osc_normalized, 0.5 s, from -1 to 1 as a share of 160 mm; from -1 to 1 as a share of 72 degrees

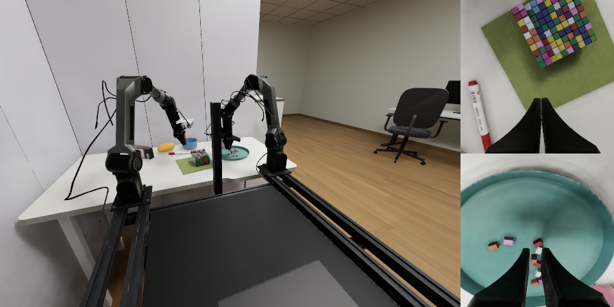R 320 -193 56, 10 -8 -99, 81 59 3, 11. L 326 71 122, -6 -25 -97, -95 32 -2, 0. Camera -613 165 442, 85 -34 -39, -37 -93 0

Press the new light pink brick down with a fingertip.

[0.000, -0.022, -0.111, 0.045, 0.054, -0.128, 0.79, -0.018, -0.290, -0.074, 0.002, -0.003, -0.070, 1.00]
